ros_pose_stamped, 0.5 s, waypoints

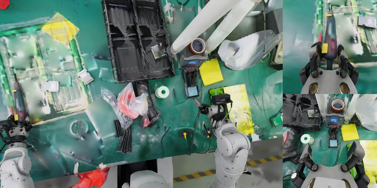R 454 -250 201, 79 11 -60, 16 -99 2, 120. L 354 638 29, 82 18 -55, 21 -98 -1, 48. Camera 444 192 965, 2 -16 -99, 0 -99 16
right_pose: {position: {x: 0.4535, y: -0.2495, z: 0.2012}, orientation: {x: -0.891, y: -0.076, z: -0.447, w: 0.026}}
right_gripper: {position: 0.1202}
left_pose: {position: {x: 0.3544, y: 0.6384, z: 0.0291}, orientation: {x: -0.875, y: -0.093, z: -0.471, w: 0.053}}
left_gripper: {position: 0.0480}

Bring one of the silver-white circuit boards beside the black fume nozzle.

left_pose: {position: {x: 0.3496, y: 0.6369, z: 0.0751}, orientation: {x: -0.897, y: -0.077, z: -0.432, w: 0.045}}
left_gripper: {position: 0.0723}
